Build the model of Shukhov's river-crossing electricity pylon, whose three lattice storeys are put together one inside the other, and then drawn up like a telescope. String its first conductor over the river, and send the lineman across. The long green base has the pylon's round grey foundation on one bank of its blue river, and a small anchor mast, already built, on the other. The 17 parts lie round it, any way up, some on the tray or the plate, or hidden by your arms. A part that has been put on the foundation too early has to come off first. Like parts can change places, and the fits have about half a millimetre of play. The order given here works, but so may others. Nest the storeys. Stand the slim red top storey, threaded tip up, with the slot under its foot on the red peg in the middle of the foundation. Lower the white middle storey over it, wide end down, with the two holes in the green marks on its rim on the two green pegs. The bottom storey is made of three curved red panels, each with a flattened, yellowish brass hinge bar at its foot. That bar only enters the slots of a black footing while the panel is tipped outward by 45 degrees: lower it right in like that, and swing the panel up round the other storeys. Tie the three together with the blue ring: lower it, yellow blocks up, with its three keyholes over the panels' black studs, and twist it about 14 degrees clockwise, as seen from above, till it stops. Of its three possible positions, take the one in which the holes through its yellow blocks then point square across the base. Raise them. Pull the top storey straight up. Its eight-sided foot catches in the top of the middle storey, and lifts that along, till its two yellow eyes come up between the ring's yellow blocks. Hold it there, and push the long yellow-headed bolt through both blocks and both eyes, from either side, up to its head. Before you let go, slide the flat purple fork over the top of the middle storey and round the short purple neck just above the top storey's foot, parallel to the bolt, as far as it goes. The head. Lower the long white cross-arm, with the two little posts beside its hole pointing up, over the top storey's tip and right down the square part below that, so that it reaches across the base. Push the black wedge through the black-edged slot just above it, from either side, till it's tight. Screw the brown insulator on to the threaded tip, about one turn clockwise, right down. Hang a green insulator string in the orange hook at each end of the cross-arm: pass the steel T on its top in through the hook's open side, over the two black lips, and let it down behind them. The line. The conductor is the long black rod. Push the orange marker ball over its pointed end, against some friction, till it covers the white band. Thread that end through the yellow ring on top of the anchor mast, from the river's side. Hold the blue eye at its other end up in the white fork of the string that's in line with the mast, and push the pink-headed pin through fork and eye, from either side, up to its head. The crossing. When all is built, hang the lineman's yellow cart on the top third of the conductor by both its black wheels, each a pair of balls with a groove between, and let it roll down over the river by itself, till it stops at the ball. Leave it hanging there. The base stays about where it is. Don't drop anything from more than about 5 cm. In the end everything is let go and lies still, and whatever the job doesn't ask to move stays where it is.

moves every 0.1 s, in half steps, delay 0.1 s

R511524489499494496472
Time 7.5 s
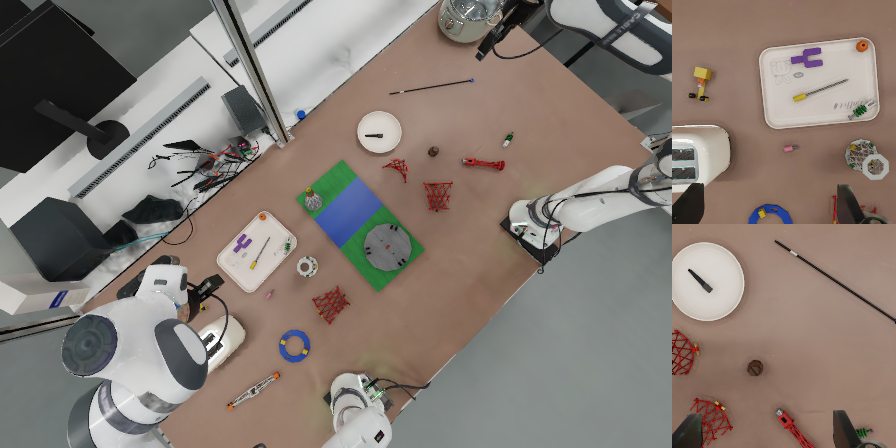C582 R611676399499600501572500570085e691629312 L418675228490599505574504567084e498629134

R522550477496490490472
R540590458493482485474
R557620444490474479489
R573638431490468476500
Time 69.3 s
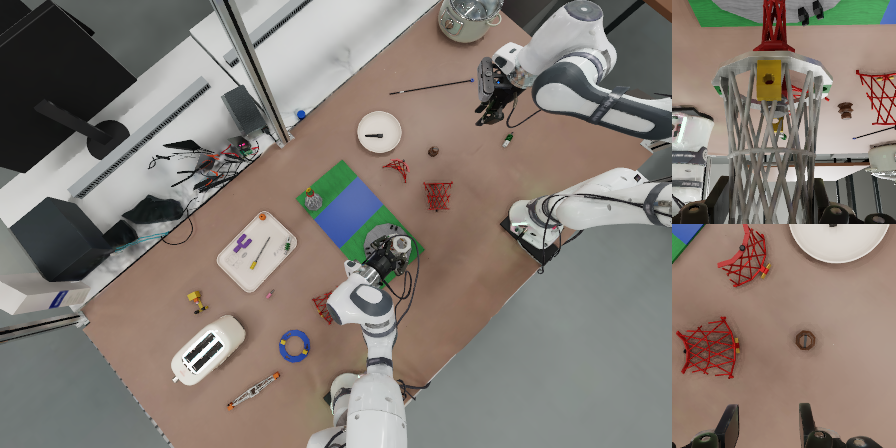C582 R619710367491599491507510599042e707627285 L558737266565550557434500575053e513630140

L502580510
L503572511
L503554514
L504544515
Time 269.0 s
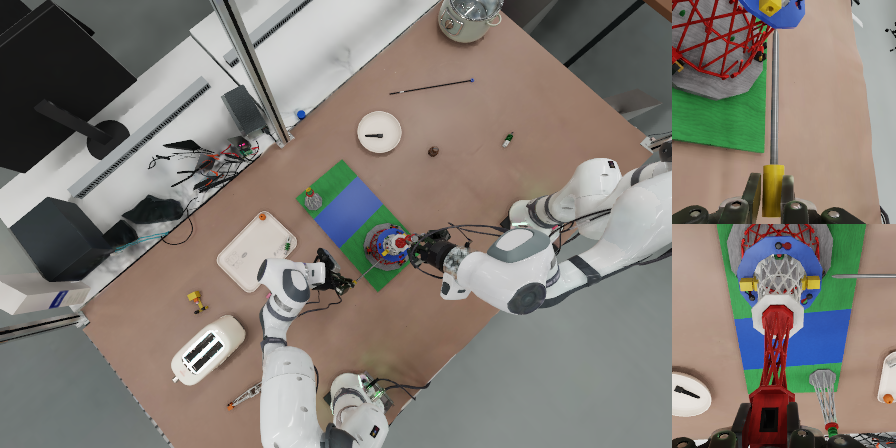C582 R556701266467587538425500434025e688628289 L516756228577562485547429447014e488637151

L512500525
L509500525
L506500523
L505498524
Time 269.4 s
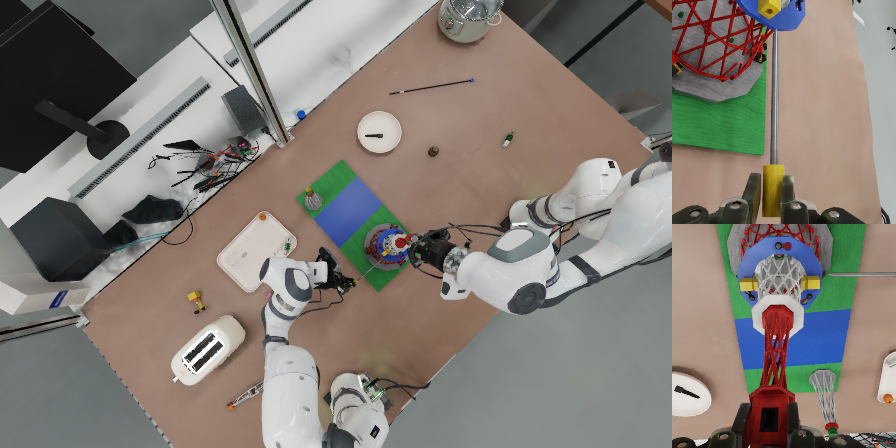C582 R556701266467587538425500434025e688628289 L516756229576563485548430447014e488637151

L505498524
L505498524
L505500521
L504502515
L503506508
L500506506
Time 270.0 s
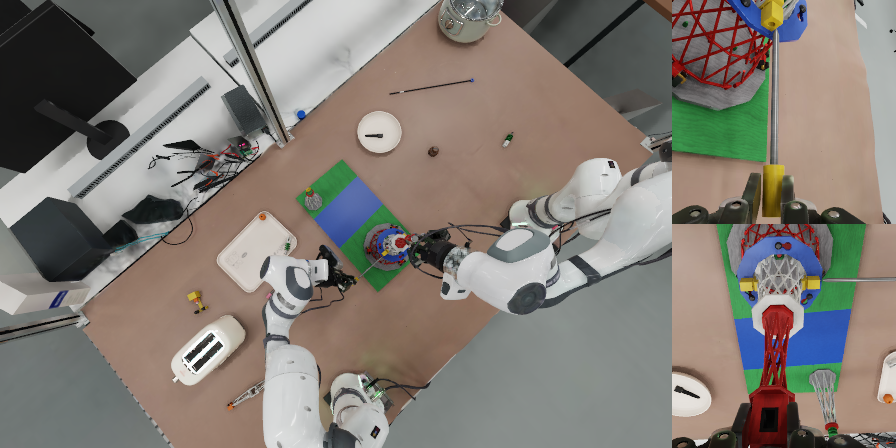C582 R556701266467587538425500434025e688628289 L517755231576563486548430447014e488637151

L499506504
L497506503
hold
hold
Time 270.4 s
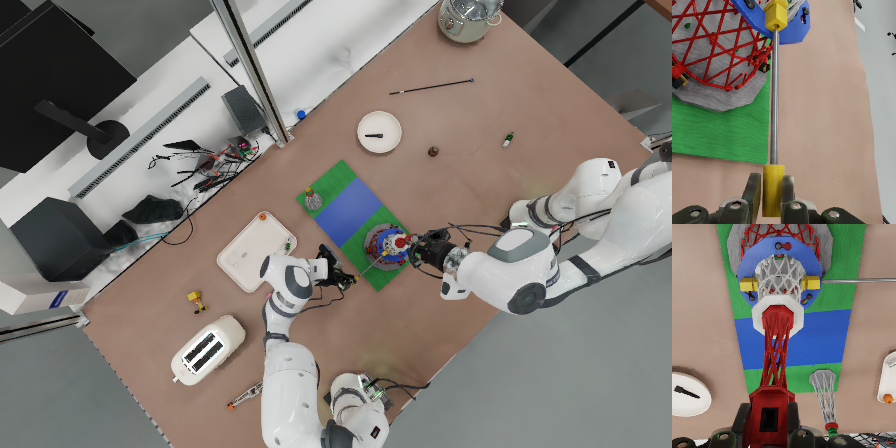C582 R556701266467587538425500434025e688628289 L517757232577562486548429448014e487638152

hold
L500496497
L500496497
L500498497
L500498494
L500498494
L499498496
L499498496
L499498496
L499498496
L499498496
L503498497
L504500499
L507500501
L510500504
L511500505
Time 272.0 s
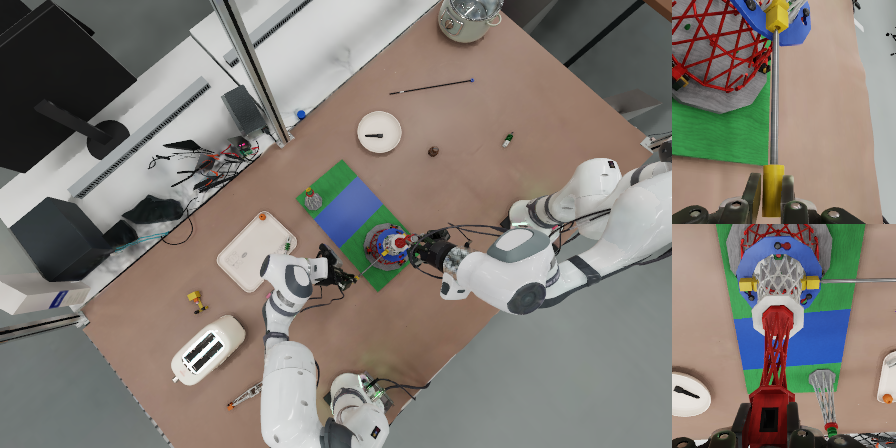C582 R556701266467587538425500434025e688628289 L518757232577562486547429448014e487638153

L513500510
L513500513
L516500515
L514500514
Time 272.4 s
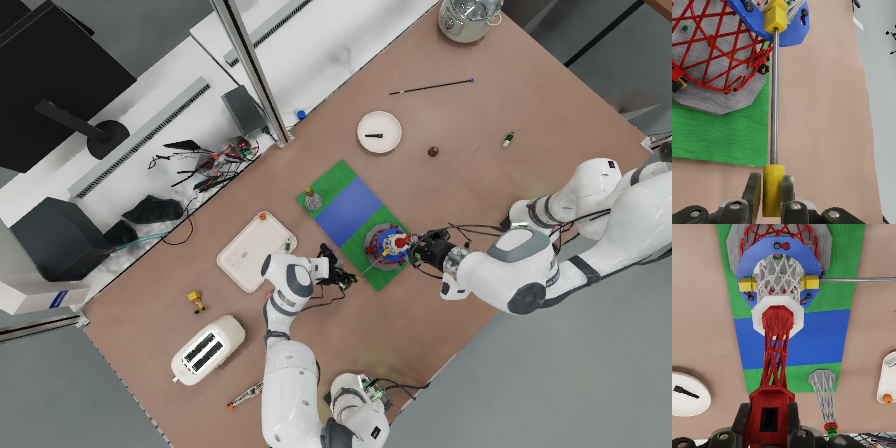C582 R556701266467587538425500434025e688628289 L518757233577562486547430447014e487638153

L514500511
L511500508
L511500508
L511500508
L511500508
L510502507
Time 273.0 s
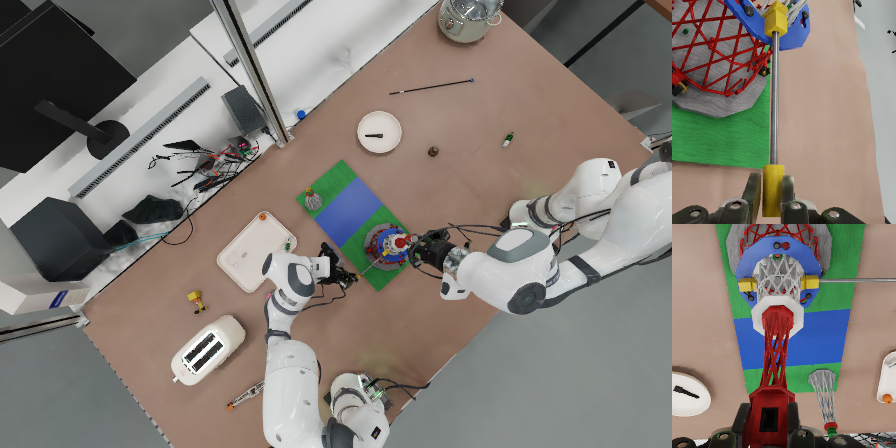C582 R556701266467587538425500434025e688628289 L519756233577562486547430447014e488638153

L509502506
L506502503
hold
hold
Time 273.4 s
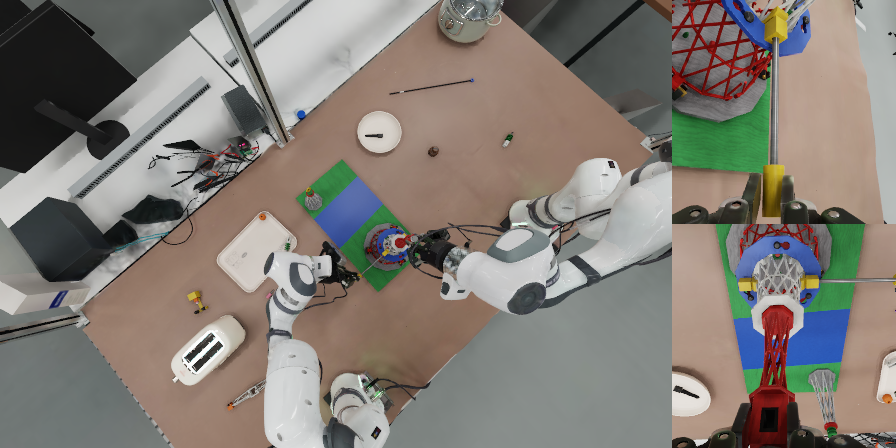C582 R556701266467587538425500434025e688628289 L520756234577563486548430447014e488638153

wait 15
R500502500
R501502501
hold
hold
hold
L501500504
L504500507
L510500510
L513500513
L514500514
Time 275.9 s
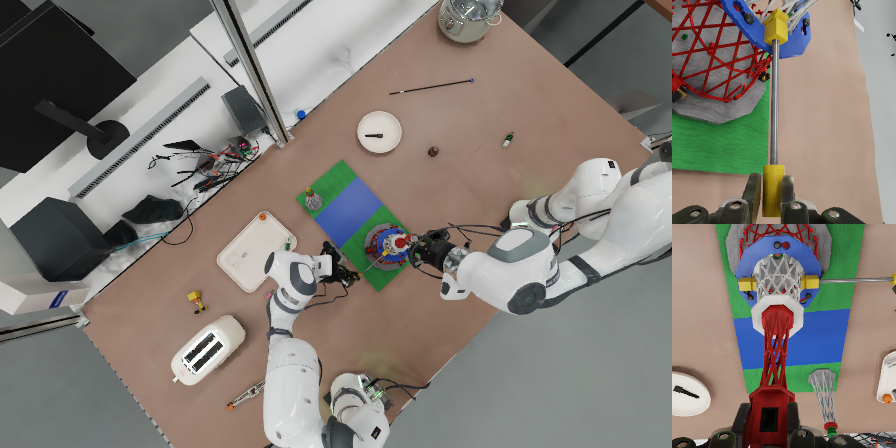C582 R556701266467587538425500434025e688628289 L521757235577562486547429447014e487639154

L516500515
L516500515
L519498515
L516498512
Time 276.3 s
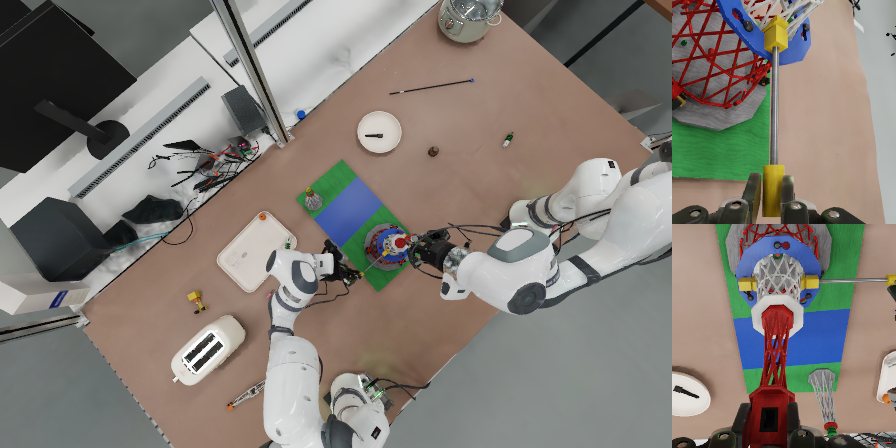C582 R556701266467587538425500434025e688628289 L522757236577562487547430446014e487639155

L513498510
L511498508
L511498508
L510498507
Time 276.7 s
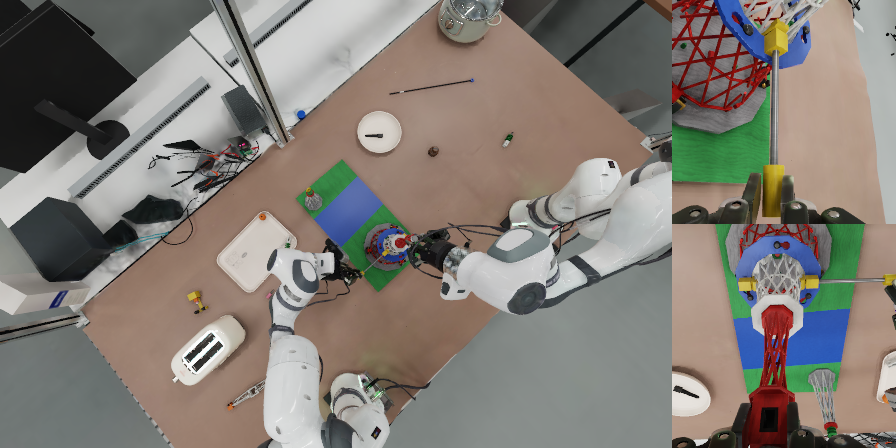C582 R556701266467587538425500434025e688628289 L523757237577562486547430447014e487639155

L507500504
hold
hold
L497502497
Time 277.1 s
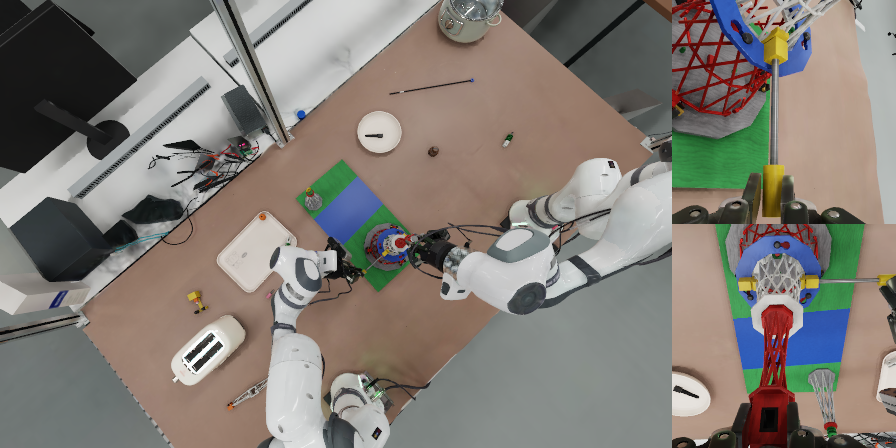C582 R556701266467587538425500434025e688628289 L524756238577562486547430447014e487639156

L497502497
L497500497
L497500497
L497500497
L497500497
hold
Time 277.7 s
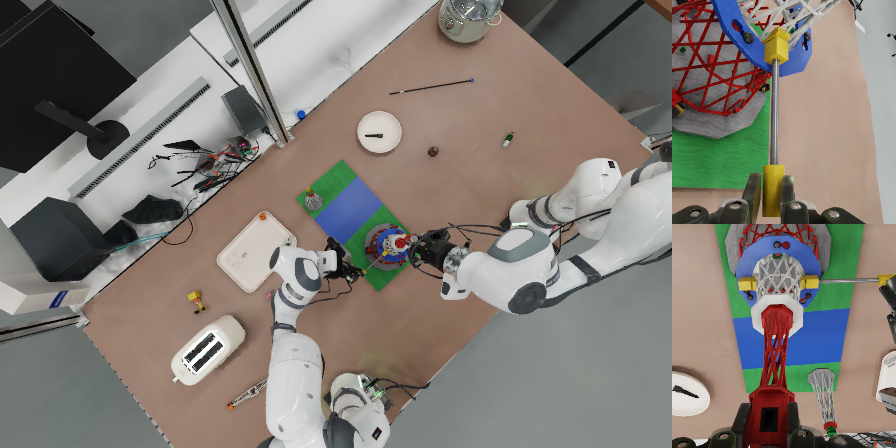C582 R556701266467586538425500434025e688628289 L524757238577562486547429448014e487639156

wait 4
R499502501
R497504500
R497504500
R497504500
R497504500
R497504500
R497504500
R497504500
R497504500
R497504500
R497504500 L504500501
R497504500 L509500506
R497504500 L511500508
R497504500 L517500511
R497504500 L521500515
R497504500 L524500518
R499504499 L527500521
R499504499 L527500524
R499504499 L529500525500498500490
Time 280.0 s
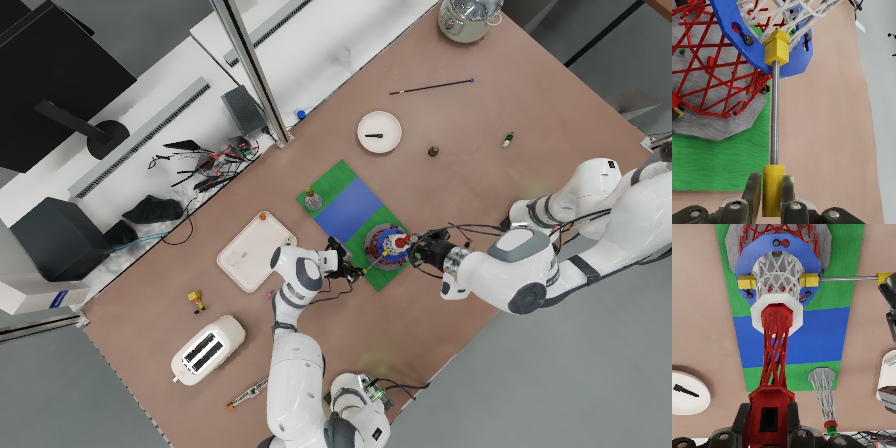C582 R556701267466586538425500434025e688628289 L525757238577562486548430447014e488639156

L529498525
L530498526
R499504499 L530498526
L529498528
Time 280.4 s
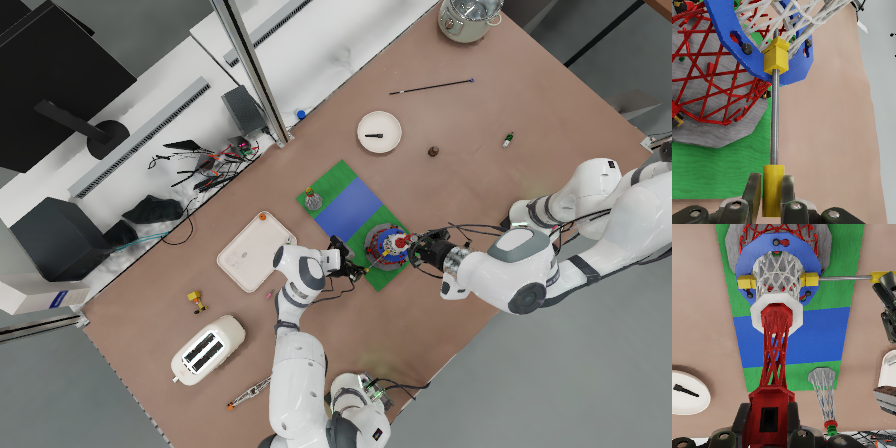C582 R556701267466586538425500434025e688628289 L527757240577563487548431446014e488639156

L530498529
L530498529
L532498531
L532498531
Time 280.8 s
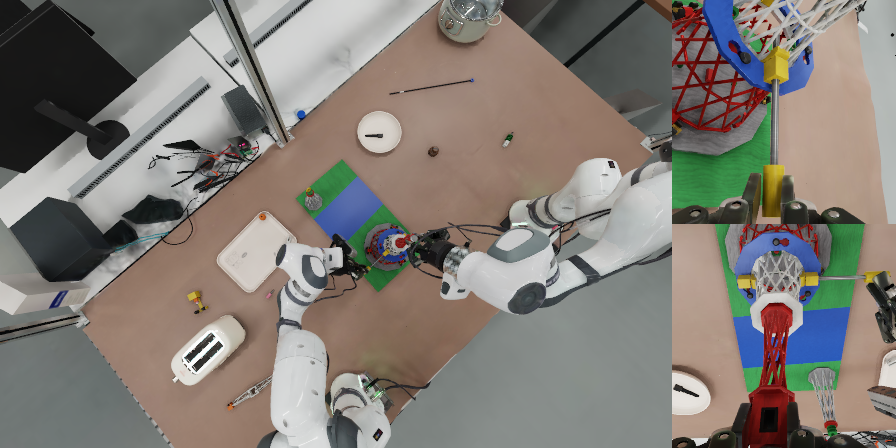C582 R556701267467586538425500434025e688628289 L529757241577563487548431446014e488640157

L530498529
L530498529
L529498531
L530498532
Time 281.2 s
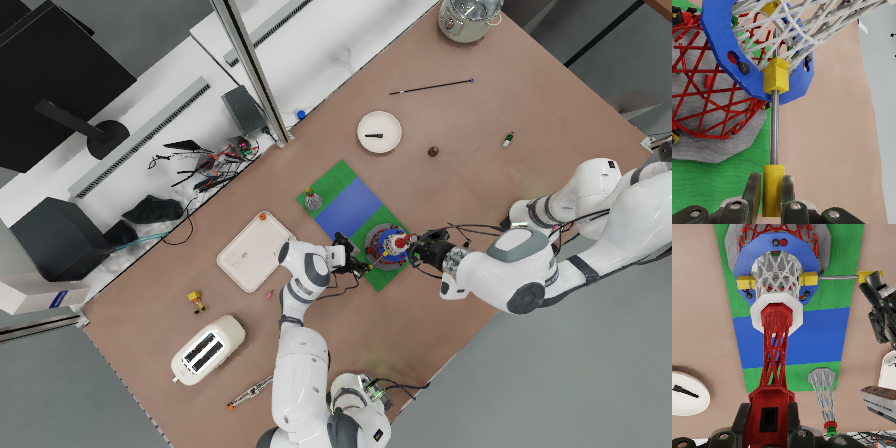C582 R556701266467586538425500434025e688628289 L531757243577563487548431446014e488641158

L534498533
L534498533
L534498533500496497490
L534498533
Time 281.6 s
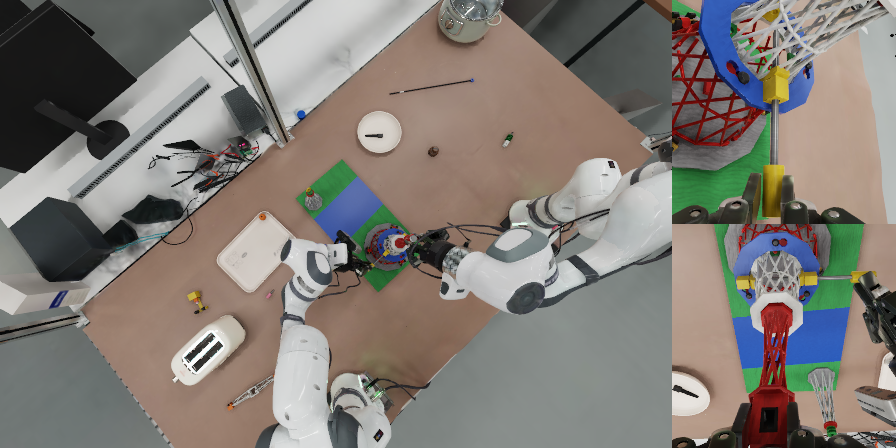C582 R556701266467586538425500434025e688628289 L533757244577563487548431446014e488641159

L534498533
L532496533
L533496535
L536496535
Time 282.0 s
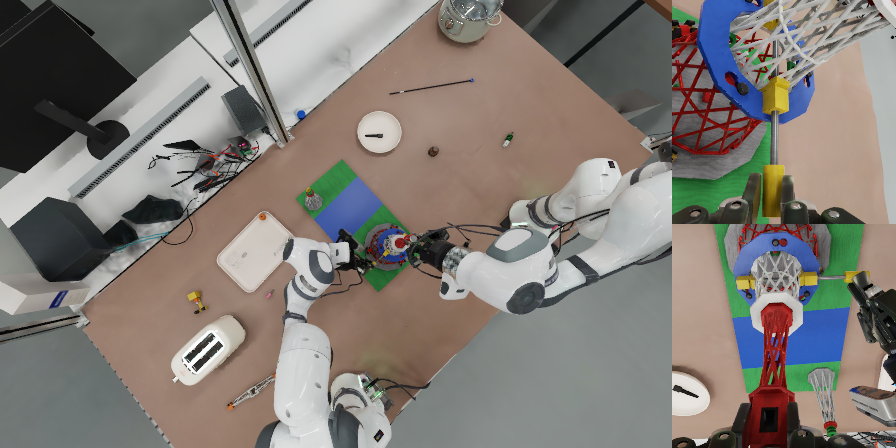C582 R556701266467586538425500434025e688628289 L534757246577563488548431446014e488641160

L536496535
L529496531
L526496528
L523496525
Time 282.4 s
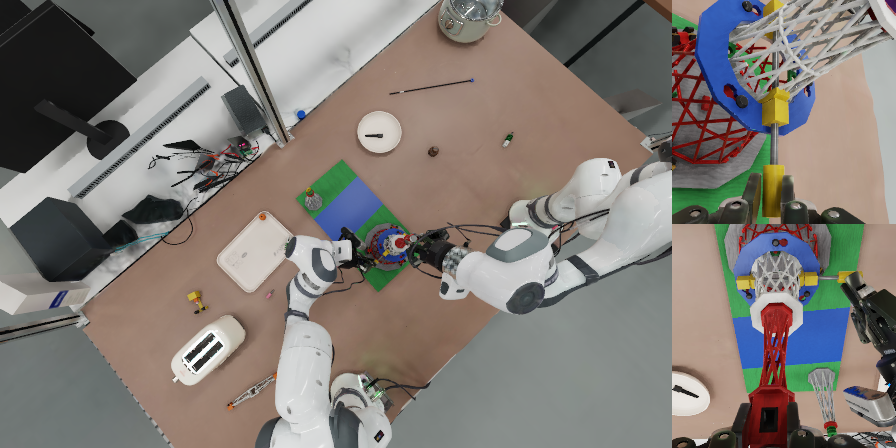C582 R556702267467586538425500434025e688628289 L536757247577563488548431446014e488642161

L522496524
L522496524
L519496521
L513496515
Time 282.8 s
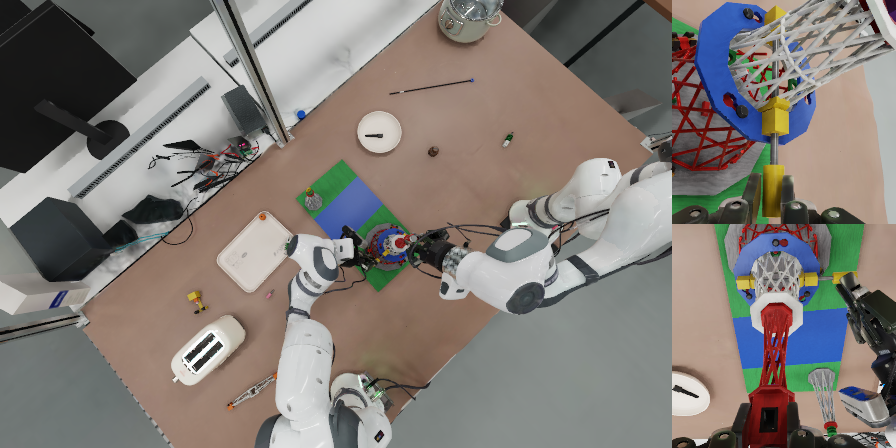C582 R556702267467586538425500434025e688628289 L538757249577563488548430447014e488643162

L504498507
hold
L496498499
L494496497
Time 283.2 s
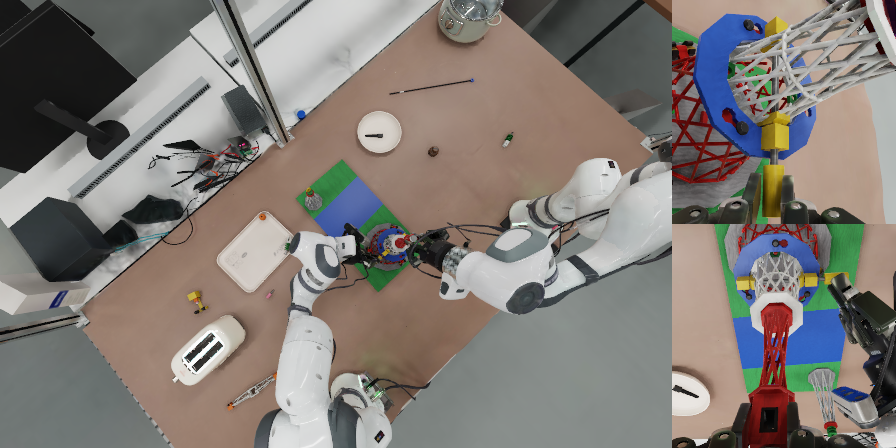C582 R556702267467586538425500434025e688628289 L539757251578562488548430447014e488644163

L494496497
L496498496
L496498496
L496498496
L496498496
L496498496
L496498496
L496498496
L497498497
L497498497
L497498497
L499498496
L499498496
hold
hold
R500500500
R501498501
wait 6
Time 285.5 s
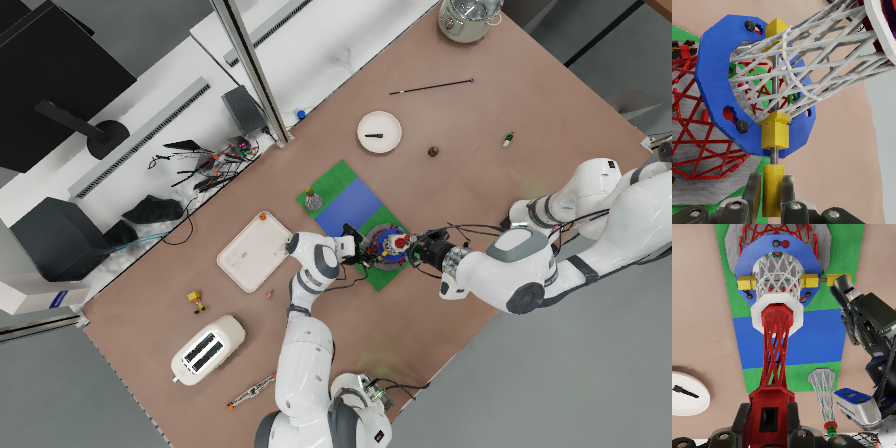C582 R556702267467587538424500434025e688628289 L539757250577562488548430447014e488643163

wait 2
L506502503
L510502507
L513502510
L516502512
L519502515
L523502519
L526502522
L529502525500500497490
L527502524
L526502522
L519502518
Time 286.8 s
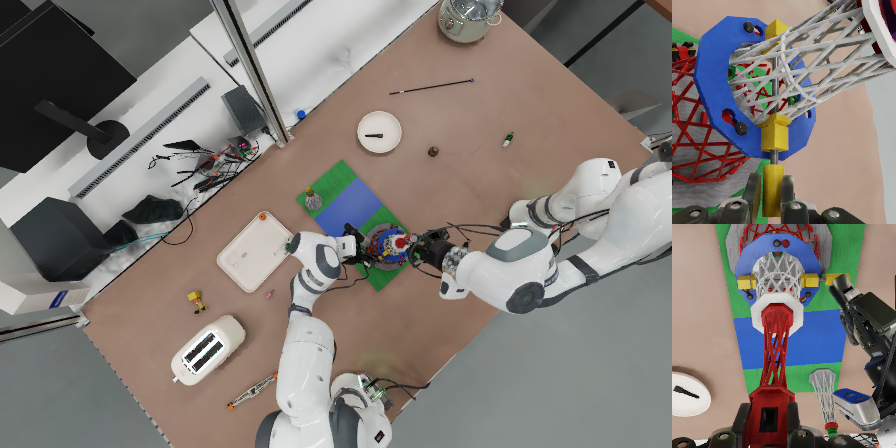C582 R556701267467586538425500434025e688628289 L540757251577562488548430447014e488644163

L514502514
L514502514
L513502513
L513502513
L513502513
L513502513
L513502513
L513502513
L511502511
L509502508
L503502506
hold
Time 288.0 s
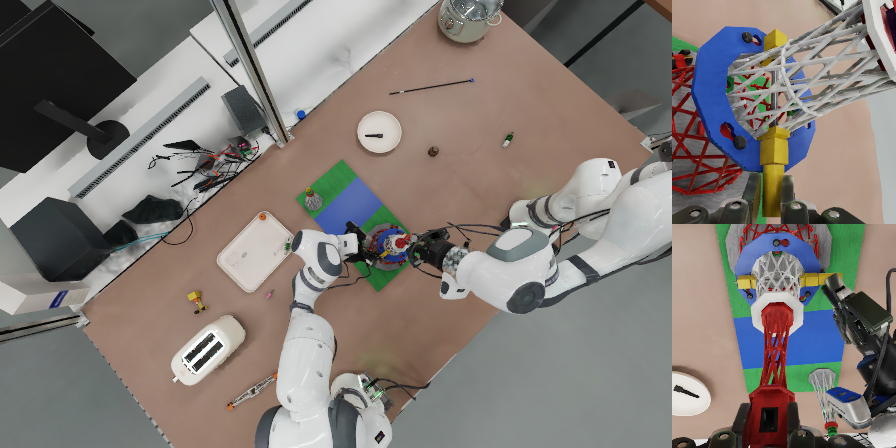C582 R556701267467587538425500434025e688628289 L542757253578561488547429447014e488645164

L496502499
L496500499
L499500499500500500534
L500500497500500500534
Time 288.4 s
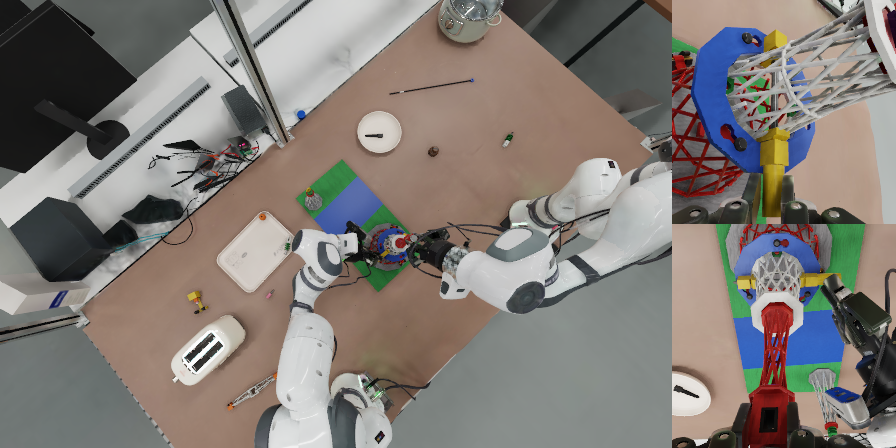C582 R556701267467587538425500434025e688628289 L542757253578561488547429447014e488645165

L500500497500500500534
L497502497500500500525
L479492499499500501513
L462482502
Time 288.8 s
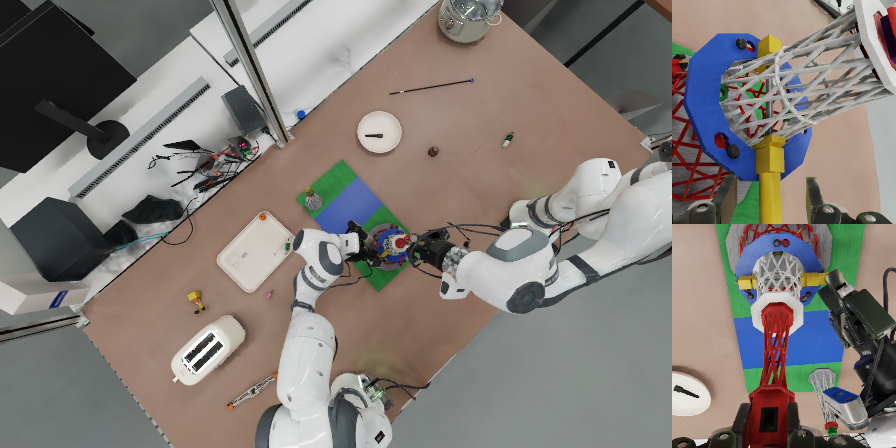C582 R556701267467587538425500434025e688628289 L543756253579560488546429447048e487645165

L446472504
L436466502
L418462498501500504500
L405462494503502506500
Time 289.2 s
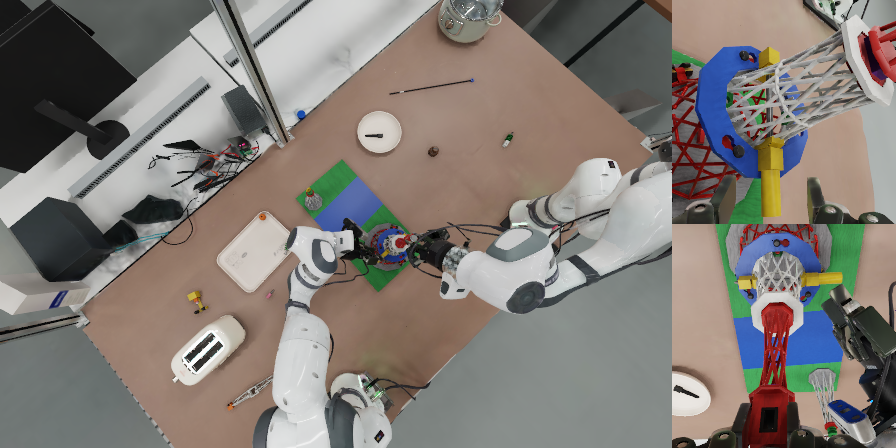C582 R556701267467587538425500434025e688628289 L538751255581558489545428447048e486645164

L379484481513508507495
L360508470526514508495
L342536456537518508500
L334554447544520506500
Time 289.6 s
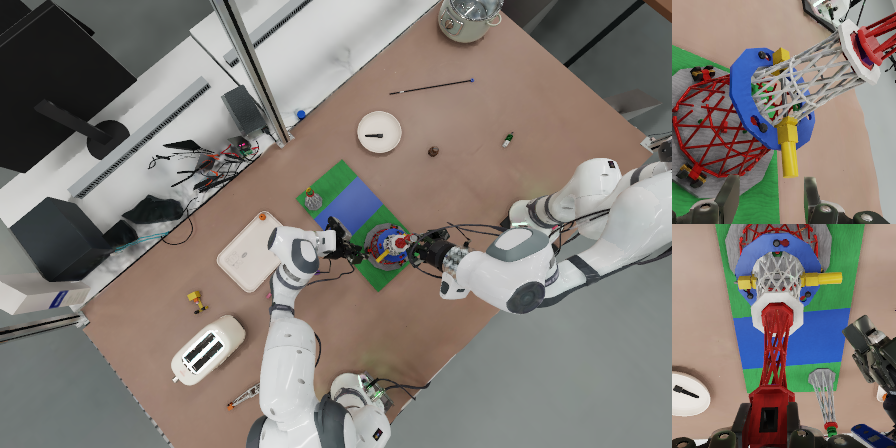C582 R556701267467587538425500434025e688628289 L524749256581558492543432441043e482645162

L334564442545522505500
L336570439547524504500
L341574440545526502500
L344576443545526502500
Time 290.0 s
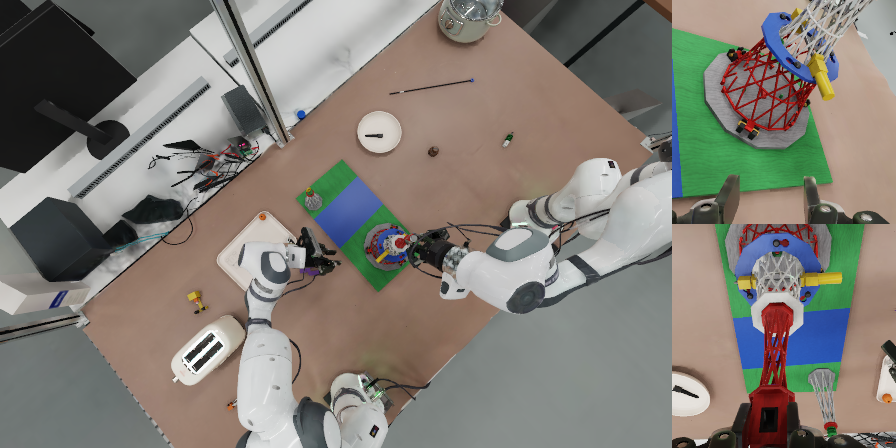C582 R556701267467587538425500434025e688628289 L496757250580560501537451421043e474647158

L345574447547526501500
L342572453547526501500
L342570456547526501500
L341570457547526501500
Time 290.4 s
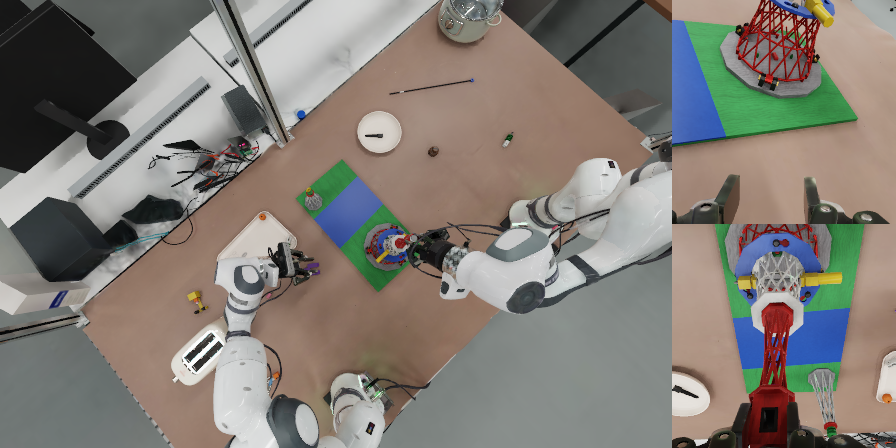C582 R556701267467587538425500434025e688628289 L474767244581559507528472408043e464653155

L354564461542524499500
L365560464540522499500
L392550471531520500500
L413542474525516502500
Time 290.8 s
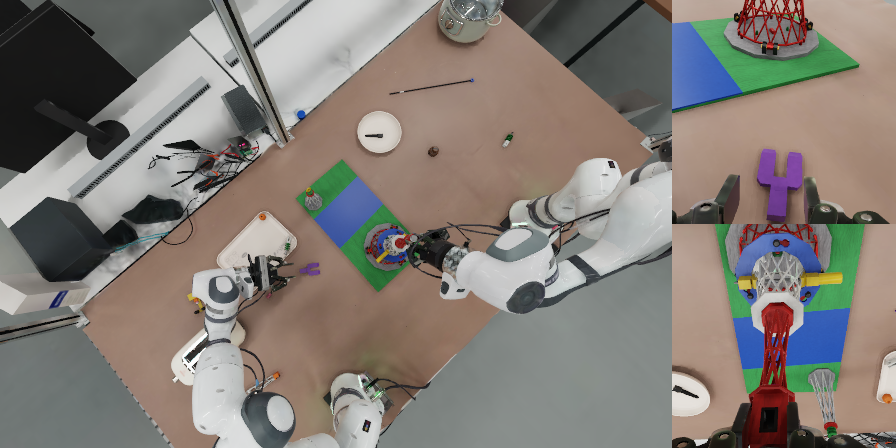C582 R556701267467587538425500434025e688628289 L454775239582555513521493402043e453662153

L445528480514514503500
L469518483507512504500
L483510483503510506500
L490508482500508506500
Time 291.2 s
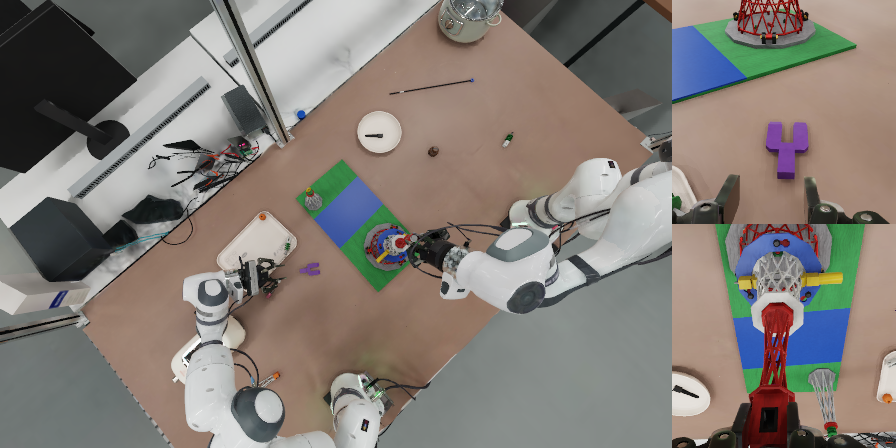C582 R556701267467587538425500434025e688628289 L448778239583553515518499402043e449667153

L493508482500508506500
L493508482500508506500
L494506483500506506500
L494502489
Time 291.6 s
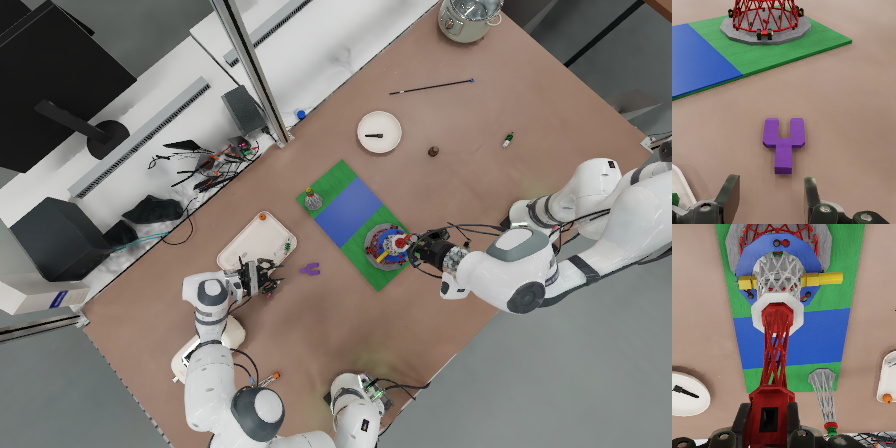C582 R556701267467587538425500434025e688628289 L448778238583554513516499401043e449668153

L497500492
L497498494
L499498496
L499498496
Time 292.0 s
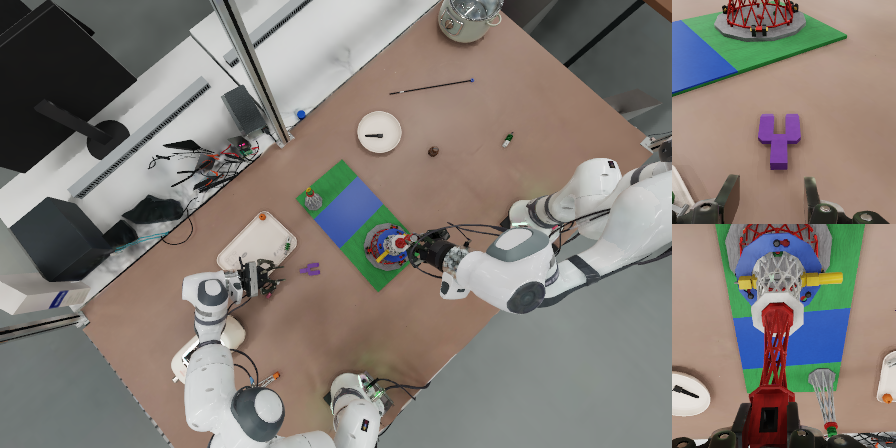C582 R556701267467587538425500434025e688628289 L447779237582555512515500401043e449668153

L499498496
L500498497
hold
hold
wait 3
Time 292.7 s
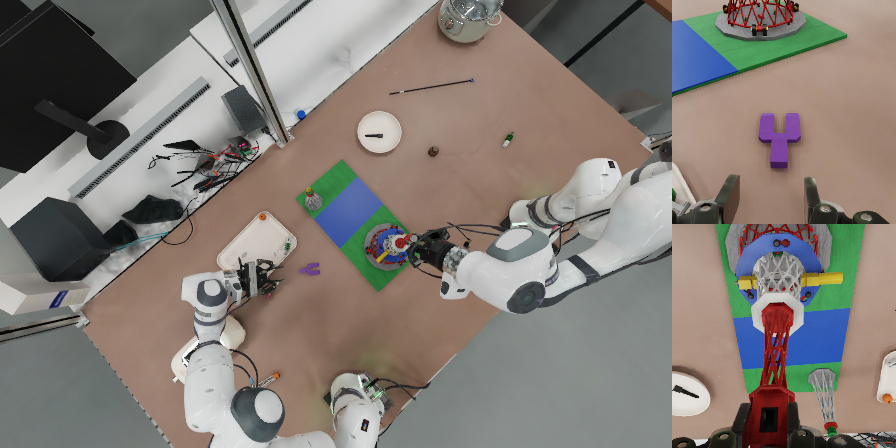C582 R556701267467587538425500434025e688628289 L447778237582556512515500401043e449667152

L503500497
L503500497
hold
hold
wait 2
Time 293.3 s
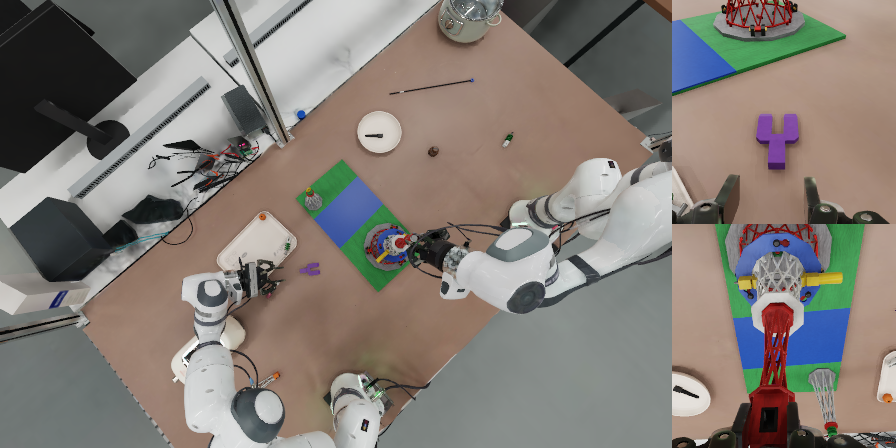C582 R556701267467587538425500434025e688628289 L447778237582556512515499401043e449667152

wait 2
L520516505
L540530508
L560544513501500499500
L570546517
L563538522
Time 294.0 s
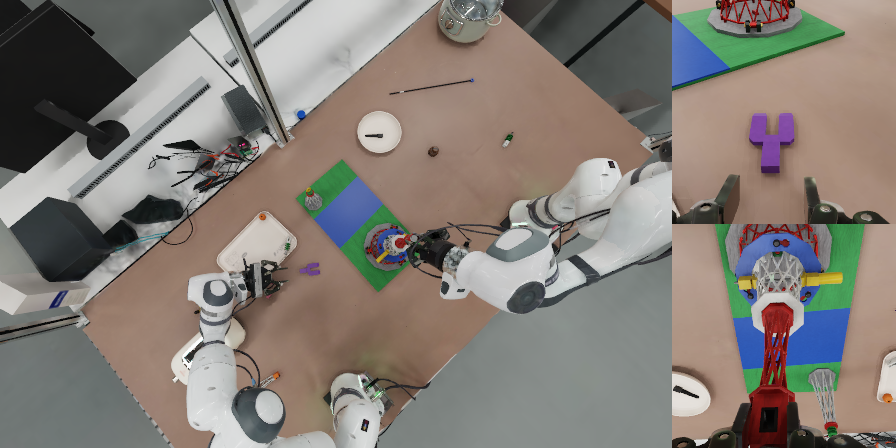C582 R556701267467587538425500434025e688628289 L453783236582556511514499401043e449667153

L554530525
L546522525
L540518525504496496500
L530514524504496496500
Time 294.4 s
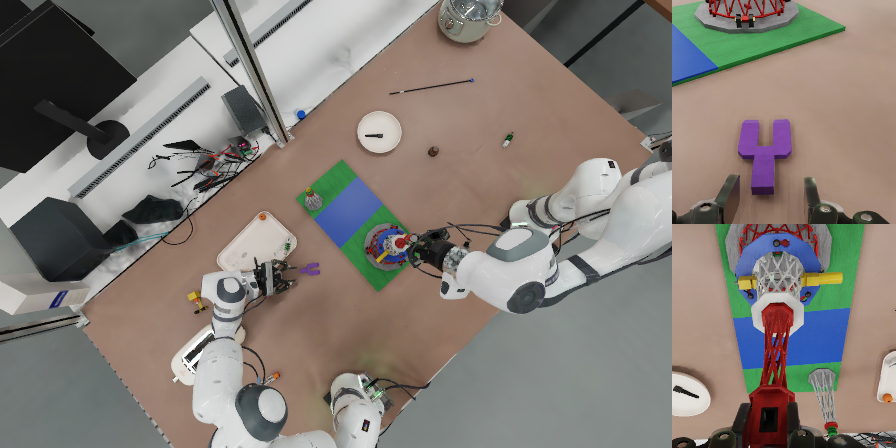C582 R556701267467587538425500434025e688628289 L460787236582556510513498401043e450667154

L524512524504496496500
L523512525504496499500
L522514527504496499500
L522512527503494497500
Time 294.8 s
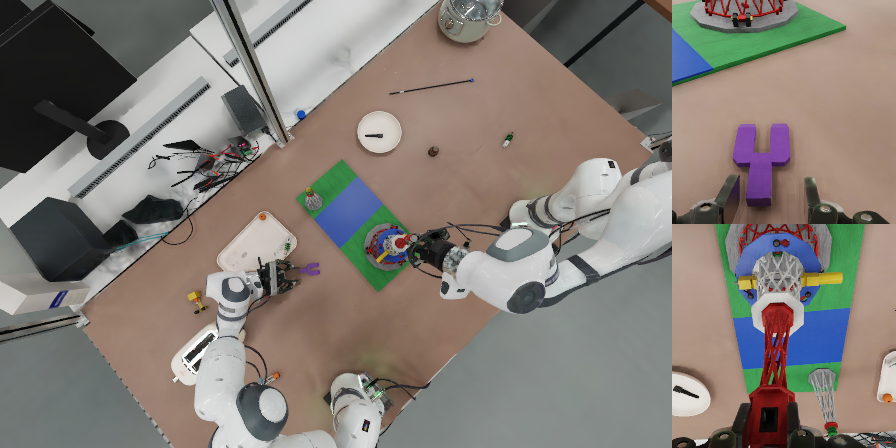C582 R556701267467587538425500434025e688628289 L463789236582557509512499401043e450667155

L520512525504494496500
L520514525504496496500
L516512524504496496500
L515510525504496496500
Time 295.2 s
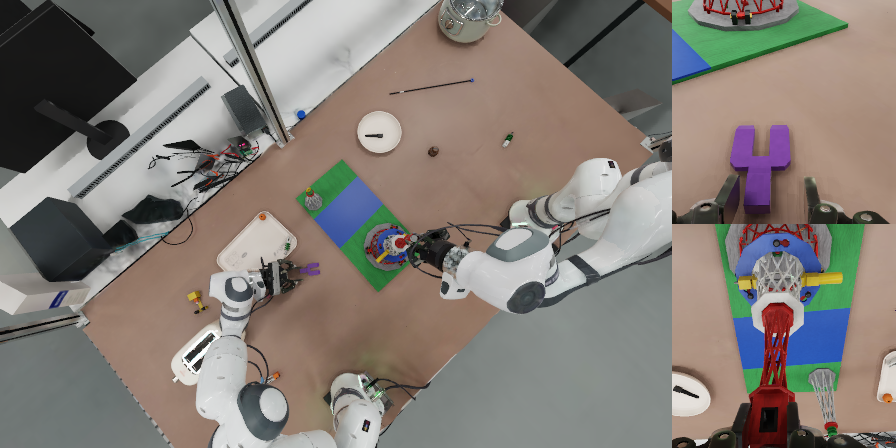C582 R556701267467587538425500434025e688628289 L464790236582557510513499401043e451667155

L510508527504496496500
L509506528504494496500
L507506527504494496500
L507506527504494496500
L509508522
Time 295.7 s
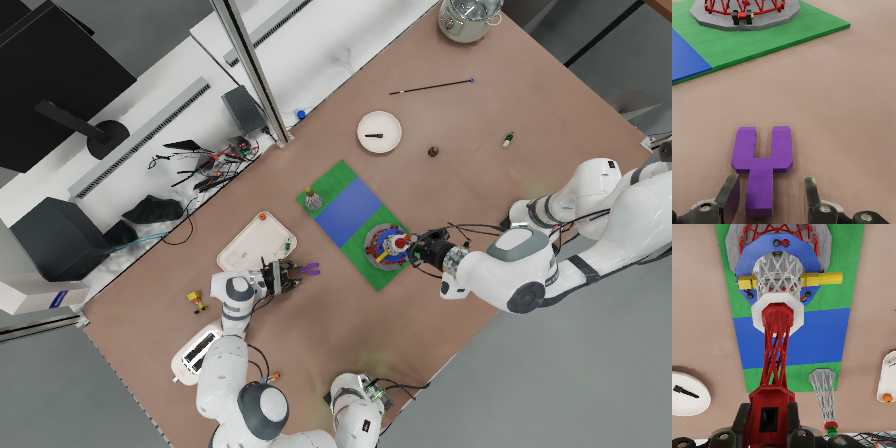C582 R556701267467586538425500434025e688628289 L465790238582556511514499401043e450667155

L506506517
L502504510
L496502507
L493498504
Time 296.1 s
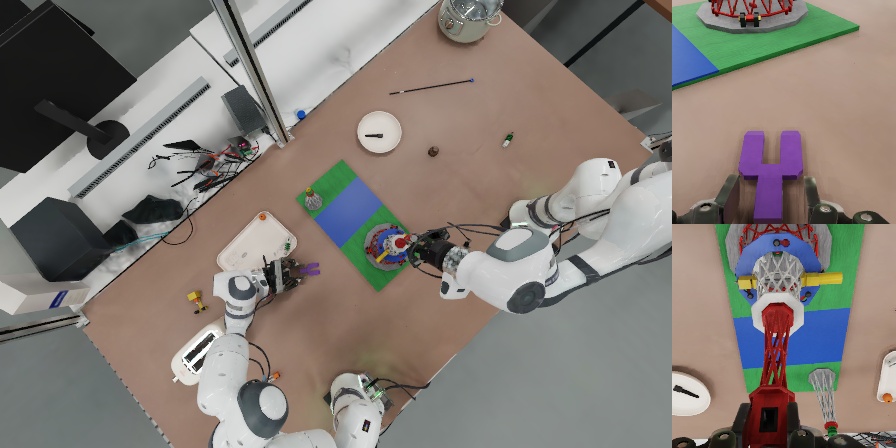C582 R556701267467586538425500434025e688628289 L467792239583555512515500401043e450668156

L493496504
L496496501
hold
hold
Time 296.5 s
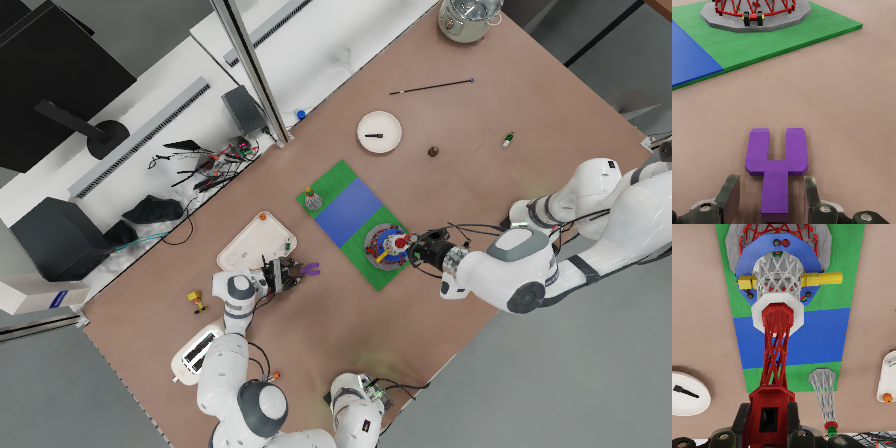C582 R556701267467586538425500434025e688628289 L466791240582555513515501401043e450668156

hold
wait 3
L501498499499502499460
L501500499499502499460
L499500499500500500460
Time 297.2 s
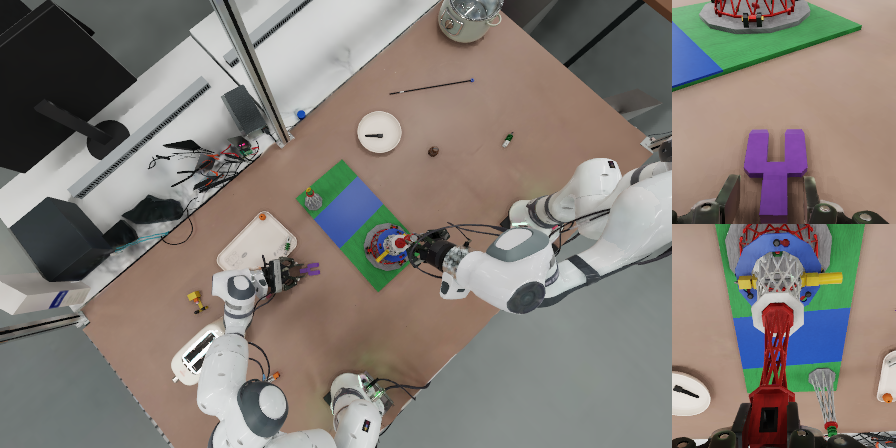C582 R556701267467586538425500434025e688628289 L466791240583555513515500401028e450668156

L499502499499500501472
L499502499499500501482
L499502499499500501482
L499502499499500501482
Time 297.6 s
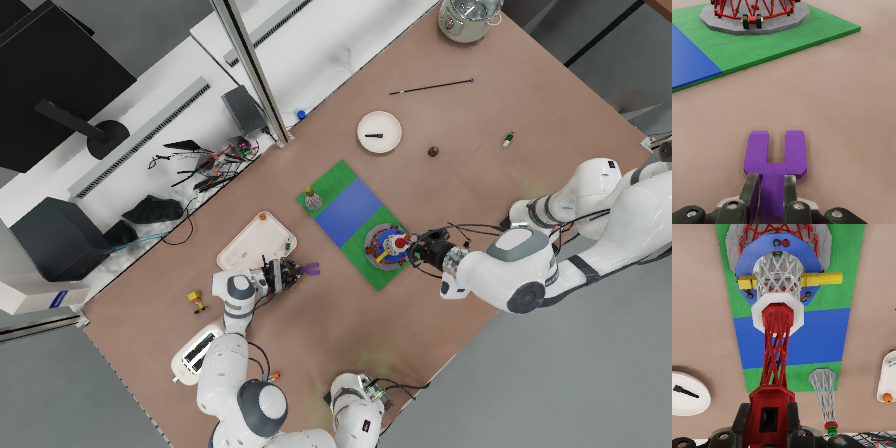C582 R556701267467586538425500434025e688628289 L466791240583555513515500401017e450668156

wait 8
L499476499
L500450500
L513422498500498500490
L527400495500496500490
L555390492501488499490
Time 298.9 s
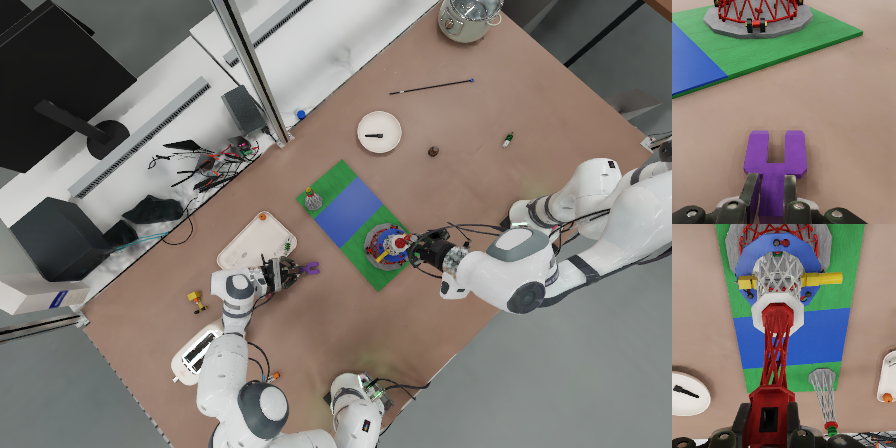C582 R556701267467586538425500434025e688628289 L466787241582555513515500401017e451666155

L579392487501480496490
L610392479501474496490
L625394474501468499490
L637396471499464501490
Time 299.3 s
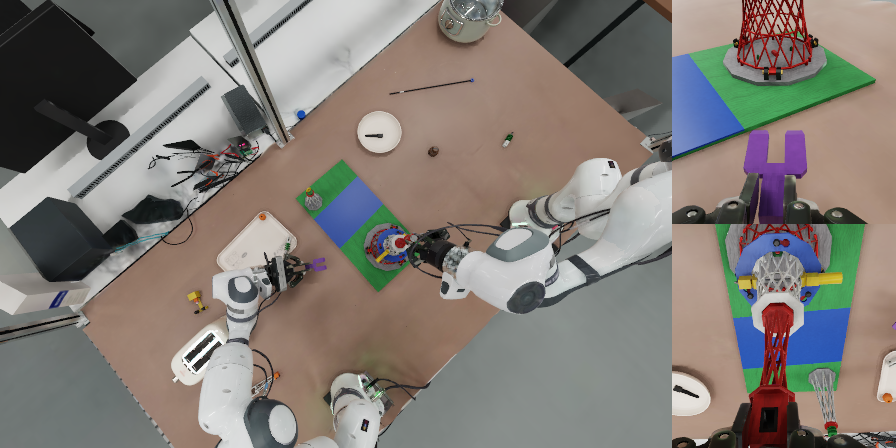C582 R556701267467586538425500434025e688628289 L478770245584550522525501403017e460653150

L638396464499462504490
L634402460499462507490
L625408457499464510490
L615418456497466511490
